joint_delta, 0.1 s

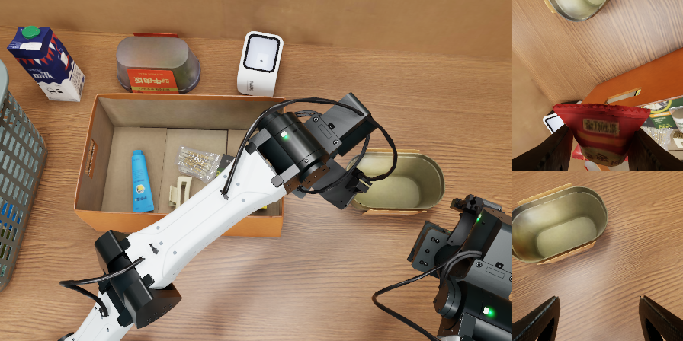R joints -21 53 52 -54 -1 -1, 234 -335 216, 54 -18 -82, -33 -94 -1, 60. L joints -50 131 141 -80 -14 77, 355 -109 232, 40 -10 -91, -76 52 -39, 37. Camera 64 -44 923, 36 2 -93, 6 -100 0

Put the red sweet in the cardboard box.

R500500500500500500501 L549464425512545592494
